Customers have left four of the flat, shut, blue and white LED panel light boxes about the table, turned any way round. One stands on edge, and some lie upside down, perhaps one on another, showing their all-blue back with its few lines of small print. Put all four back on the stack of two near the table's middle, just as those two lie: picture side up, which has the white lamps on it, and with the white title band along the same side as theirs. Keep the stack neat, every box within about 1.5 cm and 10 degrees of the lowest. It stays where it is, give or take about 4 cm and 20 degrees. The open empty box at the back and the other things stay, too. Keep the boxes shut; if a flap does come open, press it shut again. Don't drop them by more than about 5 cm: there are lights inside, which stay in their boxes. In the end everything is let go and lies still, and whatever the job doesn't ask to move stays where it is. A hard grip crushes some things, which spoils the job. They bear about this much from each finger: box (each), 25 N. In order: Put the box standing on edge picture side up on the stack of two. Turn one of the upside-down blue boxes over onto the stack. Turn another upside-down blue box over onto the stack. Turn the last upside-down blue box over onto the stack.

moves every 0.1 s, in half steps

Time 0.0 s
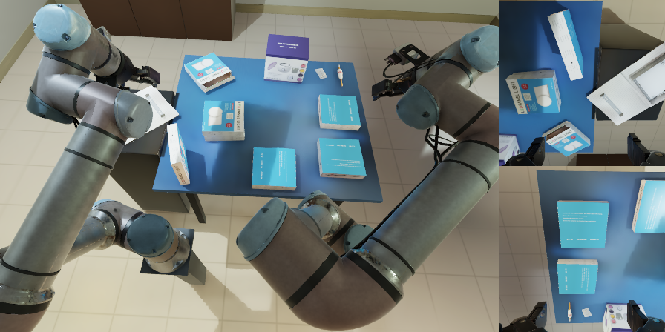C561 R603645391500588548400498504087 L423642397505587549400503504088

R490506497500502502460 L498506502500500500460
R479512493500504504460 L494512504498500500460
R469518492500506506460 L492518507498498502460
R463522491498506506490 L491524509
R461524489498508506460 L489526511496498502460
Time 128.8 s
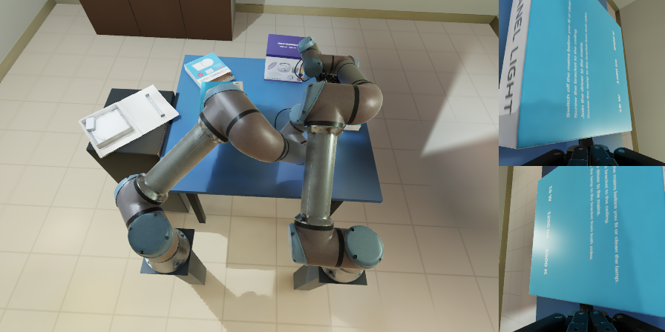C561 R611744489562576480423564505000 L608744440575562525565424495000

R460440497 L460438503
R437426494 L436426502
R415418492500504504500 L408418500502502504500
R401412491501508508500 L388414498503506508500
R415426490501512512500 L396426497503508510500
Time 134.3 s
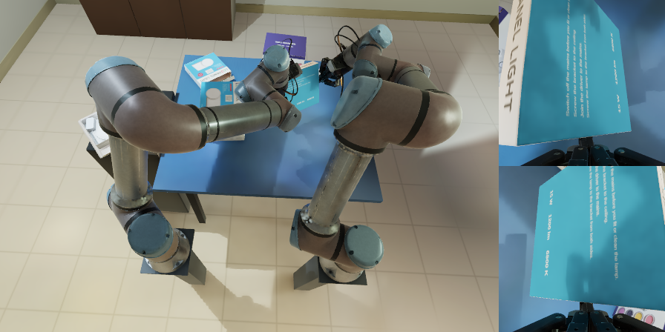C561 R575704471458586528458454579000 L531705447514591539545530416000

R473476480521518513500 L465476514523520508500
R471476480523520514500 L463476515523522508500
R473478482521518513500 L467478514521520509500
R471476480521518513500 L465476514523520508500
R469476480523520512500 L465476514525522508500
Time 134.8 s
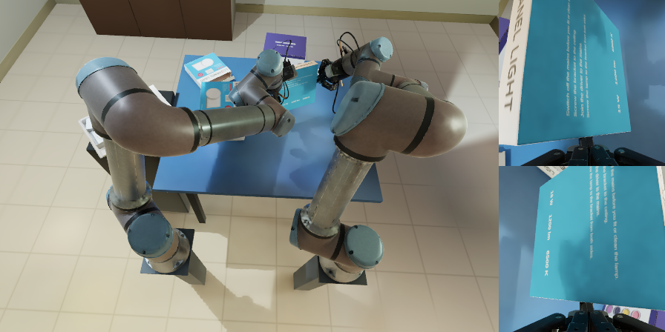C561 R572702468457580542469444577000 L525702450514587547534541415000

R468474478523520512500 L463474517527522508500
R471478480521518511500 L469476514523520506500
R471476480521518511500 L469476514523520506500
R469476480521516509500 L471478514522520504500
R469476480523516508500 L471478514522520504500
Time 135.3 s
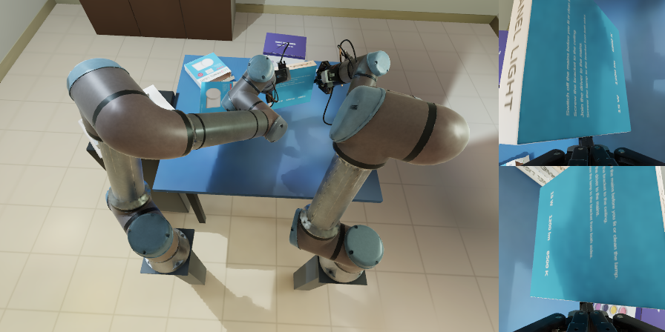C561 R569699466458573554480434572000 L520699452516581556523552418000

R469478480523516508500 L471478512522518504500
R473482484517512507500 L477482510516514503500
R473482486516512505500 L479482510516514503500
R475482486514510505500 L481484509514514501500
R475482486514510505500 L483484509514514501500
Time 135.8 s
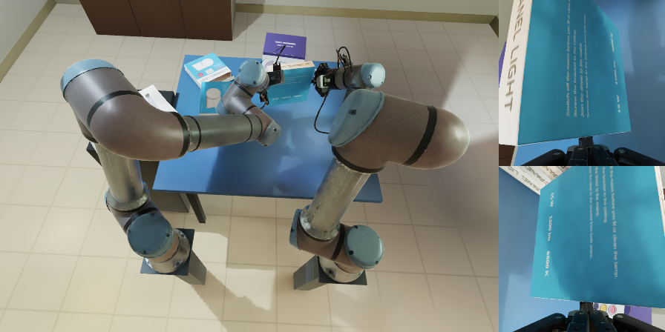C561 R566697463461566564487427567000 L516697454519576562516560421000

R477484486514510503500 L482484507514514501500
R477484488514510503500 L484484507514512501500
R479486487514510503500 L486484507514512501500
R481486489512508503500 L488486505512510501500
R481488489510508503500 L488488505512510501500
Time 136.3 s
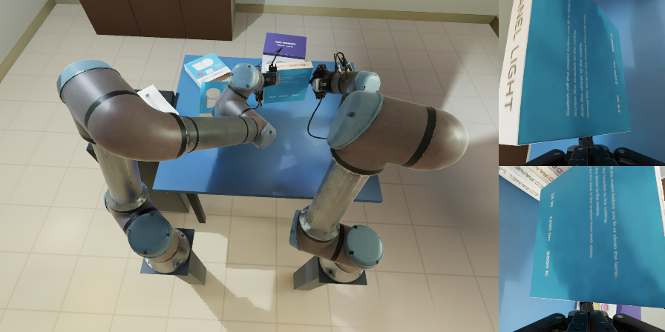C561 R563695462464561571492423563000 L514696455522572566510565425000

R481490491510506503500 L490488505510510499500
R483490491508506501500 L490490505510508499500
R483490493508506501500 L492490505508508499500
R483492493508504501500 L494492502508508499500
R485494493508504501500 L494492502506506500500
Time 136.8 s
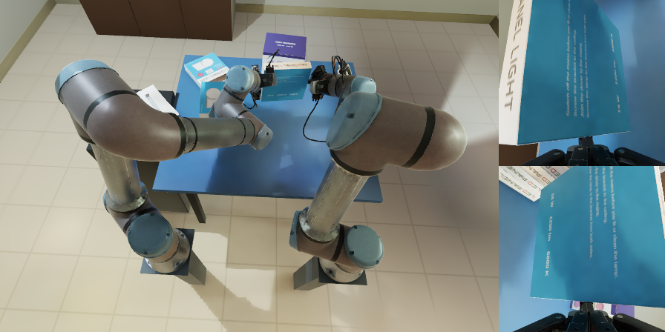C561 R562694461466557575494420559000 L512694456524569568507569428000

R485494493506504502500 L494494502506506500500
R485496493506504502500 L496494502506506500500
R487496493504504502500 L496494502506506500500
R488496495504504502500 L496496502506506500500
R488496495 L498496500504504500500
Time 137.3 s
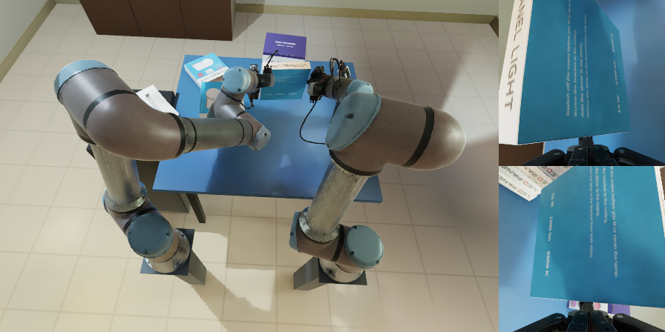C561 R561693460468555577496418557000 L511694457526567570505571430000

R488496495504502502500 L498496500504504500500
R488496495 L498496500
R488496495504502502500 L498496500504506500500
R488496495506502502500 L498496500504506500500
R488496495506502502500 L498496500506506500500
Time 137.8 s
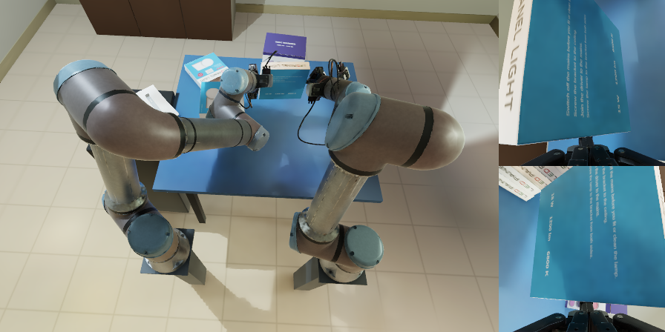C561 R560693460469553579497417555000 L510693457527566570504572431000

R488496495 L498496500504506500500
R490496497
R490498497
R492498497
R492498497
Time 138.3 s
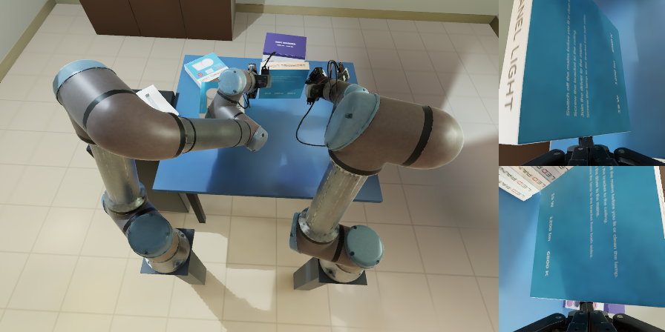C561 R560693459470552580498416554000 L509693458528565571502573432000

R494498498
R494498498
R494498498
R494498498
R488494495504502502500 L498496500504504500500
R483492493508506501500 L494492502508508499500
R475486488514510501500 L486488507514512499500
R469484484520514501500 L481484511520518499500
R465480480524518500500 L475480516524522498500
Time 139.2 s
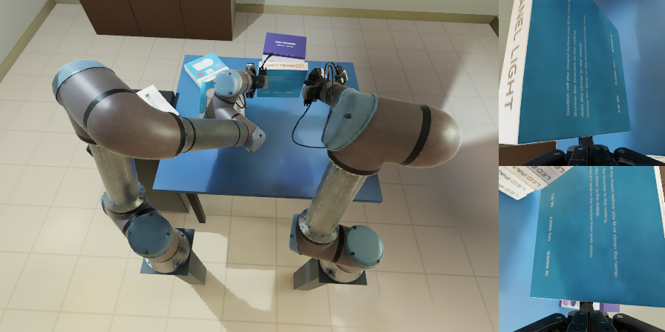C561 R558692458473548584500413550000 L508692459531561573499577436000

R460478477528520500500 L473478516528524498500
R458476475528522500500 L471476518528526498500
R456474475530522500500 L471476516530526496500
R456474475530522498500 L471476516530526496500
R456474475530520498500 L471476516530526496500
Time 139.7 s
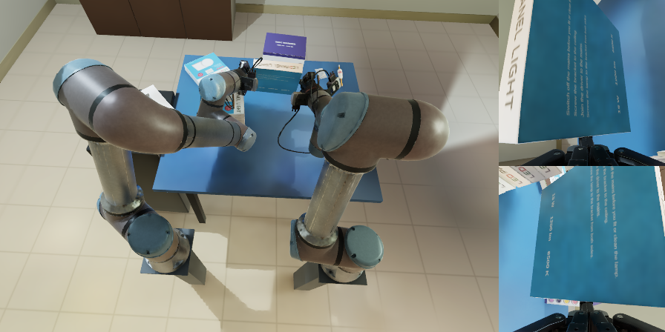C561 R553688455484535592504407536000 L503688462541550577493585448000

R456474475530520496500 L473476516530526496500
R456472477528520494500 L473476516530526496500
R456472477528518494500 L475474516528526496500
R463476483522514494500 L481480511522522496500
R463476485520514493500 L481478509522520498500
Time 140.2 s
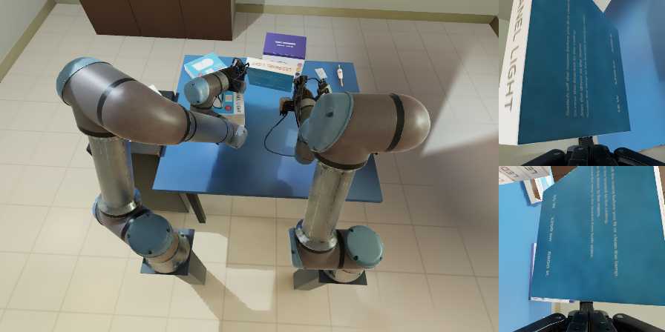C561 R547685452495522597504403522000 L499685465551538577489592462000

R463476485520512493500 L479476510520518499500
R459474485519512491500 L477476510522518498500
R457472485519512491500 L475474510522520496500
R463478489516510493500 L480478507518516497500
R445466486515510489500 L462464505520518499500
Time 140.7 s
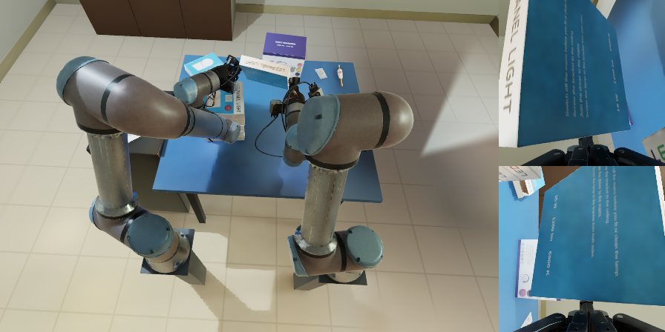C561 R542682450503513599501401513000 L495682466558529576487595473000

R427454483515512487500 L444450504522518500500
R407438484513508485500 L422438499520516503500
R393426483509506483500 L407430494517512507500
R403438487505502488500 L413440492513510507500
R415450490503500490500 L425452491509506507500
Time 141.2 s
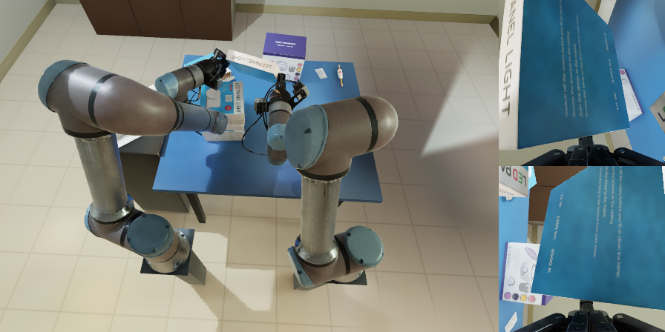C561 R530674448508507599494400508000 L483674467563524574484597482000

R427462493501498492500 L437464490506504506500
R437472494502498494500 L445474492506504504500
R444478496500498494500 L453478491504504504500
R446486496 L455488493504504504500
R448494496500498494500 L455496493504502504500
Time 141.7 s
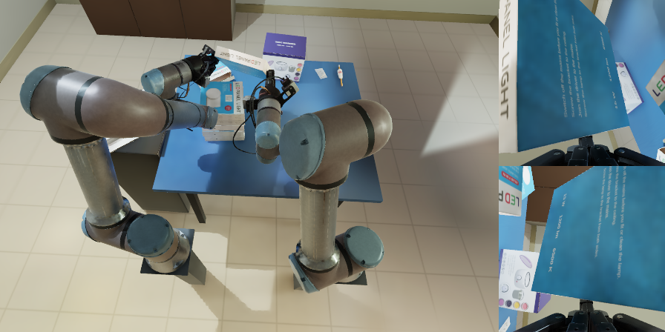C561 R521670447508507599490401507000 L475671466563523574481597485000

R448500496 L455502493
R446506496500498494500 L455506493504502504500
R446506496 L455506491504502504500
R448510496 L455512493
R448514496500498496500 L457518493
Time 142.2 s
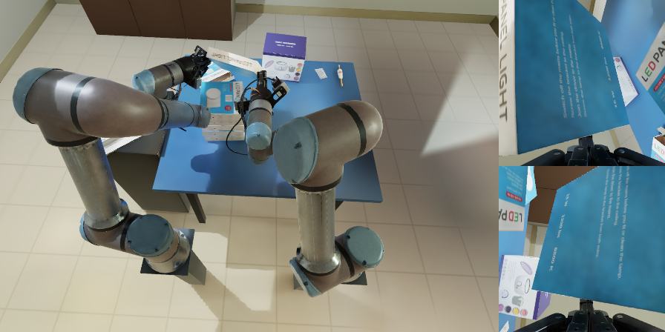C561 R514671446508507599488401508000 L468671466563523574479597487000

R450518496 L457520493502502502500
R452520495 L459522493
R452520497500498496500 L459524493502502502500
R452520497 L459524493
R454520497 L461522493
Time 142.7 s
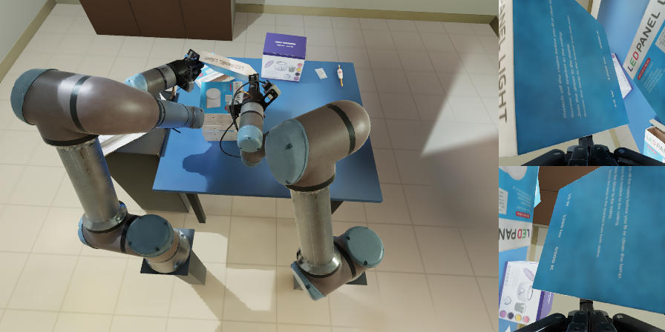C561 R508675446508507599486401508000 L461675465563523574478597488000

R458524497 L465526492
R460526497 L468530494
R462530497 L470534494
R468524496 L477528494
R475528494 L483530491
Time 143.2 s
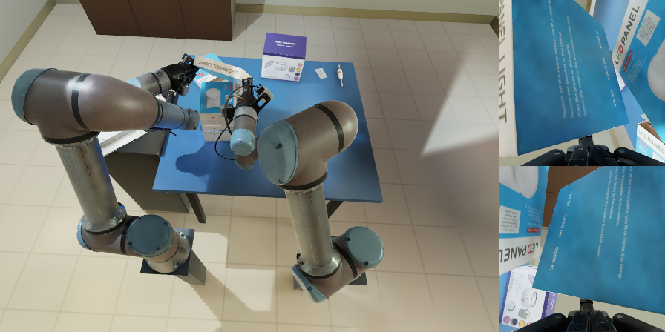C561 R502679446508507599485401508000 L456679465563523574478597488000

R481532491 L489532489
R487526493 L493526490
R487524485496500502500 L493526482496502502500
R486524477492500505500 L492526476492502505500
R484524471488500505500 L490526469488502507500
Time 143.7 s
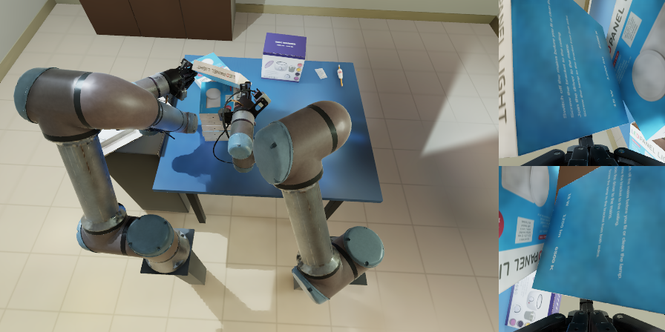C561 R501683444508508599486401509000 L454683463563525574477597487000

R482526465486500507500 L490526465486502507500
R482528465481498509500 L489528463481502509500
R482530467477498512500 L490530465477502510500
R484530471473498512500 L492532468473502510500
R486524477477498510500 L494526474477502510500
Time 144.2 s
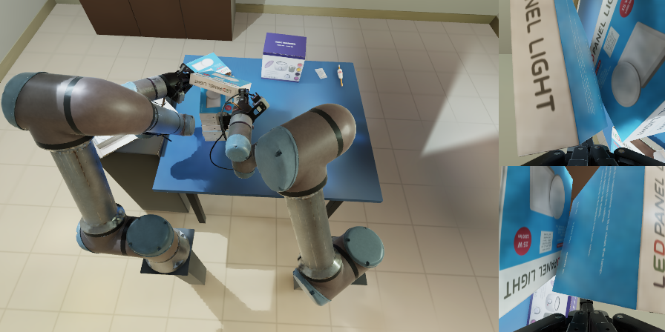C561 R499688439507519598490402519000 L452688458562535570473594477000

R489524481477498510500 L497526480477500510500
R489524485479498510500 L497526484479500510500
R491524489479498510500 L499526486479500510500
R493524490479500510500 L501526488478502508500
R495522492481500509500 L501524488480502507500
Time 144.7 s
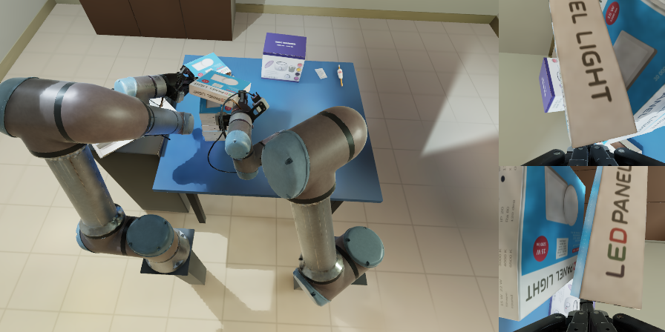C561 R498692437506530595495405531000 L451692456560546566468589467000

R495518492484500507500 L501518490484502505500
R496516494486500507500 L502514494486502505500
R496514496488498507500 L502514496490502505500
R496512496490498505500 L504512496490500505500
R496512498490498505500 L504512496492500505500
